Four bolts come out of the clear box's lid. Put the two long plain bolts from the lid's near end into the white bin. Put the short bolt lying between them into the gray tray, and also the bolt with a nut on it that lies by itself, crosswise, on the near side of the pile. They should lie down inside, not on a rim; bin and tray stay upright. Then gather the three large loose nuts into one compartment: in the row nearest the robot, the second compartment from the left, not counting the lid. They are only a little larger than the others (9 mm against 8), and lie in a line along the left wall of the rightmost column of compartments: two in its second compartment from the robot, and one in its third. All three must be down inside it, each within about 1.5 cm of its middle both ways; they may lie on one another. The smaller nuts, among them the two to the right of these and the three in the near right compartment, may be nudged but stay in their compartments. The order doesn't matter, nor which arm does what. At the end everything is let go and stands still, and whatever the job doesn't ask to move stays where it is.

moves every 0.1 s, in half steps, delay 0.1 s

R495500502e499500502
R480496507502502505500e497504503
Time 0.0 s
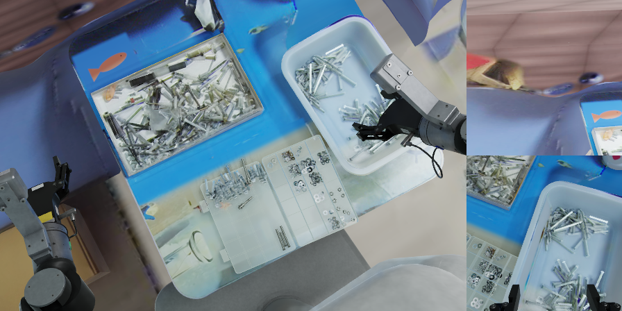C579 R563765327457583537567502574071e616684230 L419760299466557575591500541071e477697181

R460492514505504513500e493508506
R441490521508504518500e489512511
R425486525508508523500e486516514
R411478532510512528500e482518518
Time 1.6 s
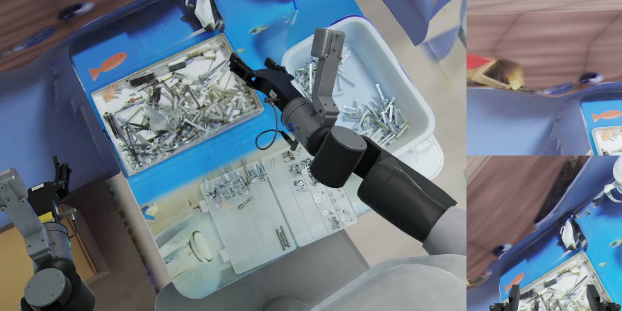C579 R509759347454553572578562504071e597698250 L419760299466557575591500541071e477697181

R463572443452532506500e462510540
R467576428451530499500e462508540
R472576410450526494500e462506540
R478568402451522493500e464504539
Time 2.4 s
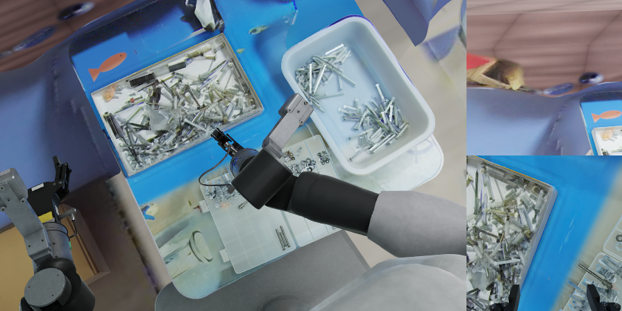C579 R503788314483593533569535436071e584700264 L419760299466557575591500541071e477697181

R506518414467510486500e478498526
R509512426471506486500e481498520
R510506444478504486500e484498517
R506502459484504491500e488498512
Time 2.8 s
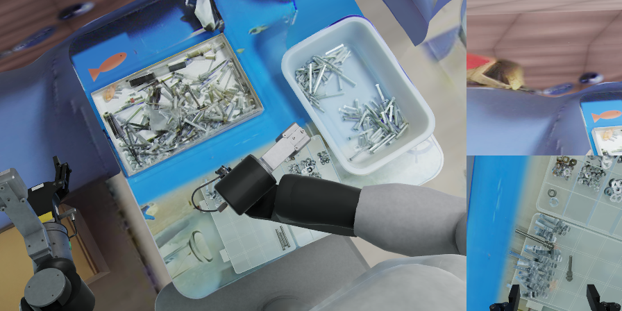C579 R506793293497600505565506425071e580700269 L419760299466557575591500541071e477697181

R501500477493502497500e493498506
R499500491e497500503
hold
hold
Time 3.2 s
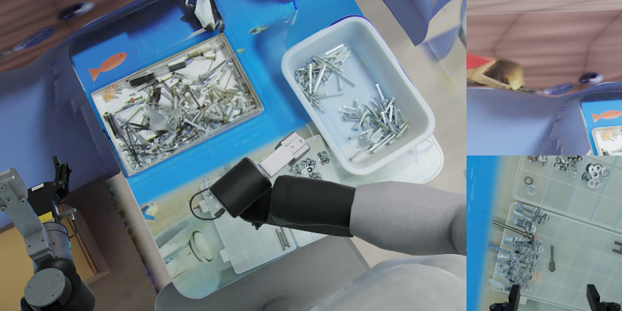C579 R506793288499600500564500424071e579700270 L419760299466557575591500541071e477697181

hold
hold
R501514503501500498460
R504528502501500498460
R501532498498500499460
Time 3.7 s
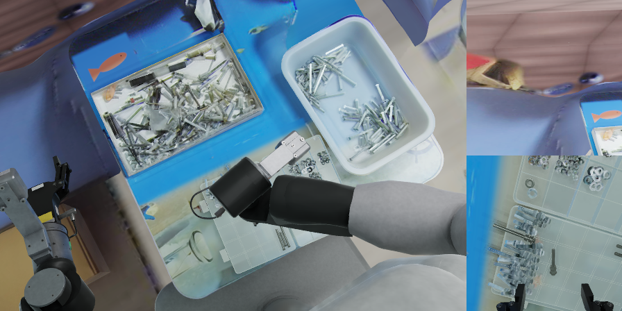C579 R507794289500600501564500423059e578700271 L419760299466557575591500541071e477697181

R499530497497502501475
R498516499499502502487e495498511
R499504497e499498513
R500500504
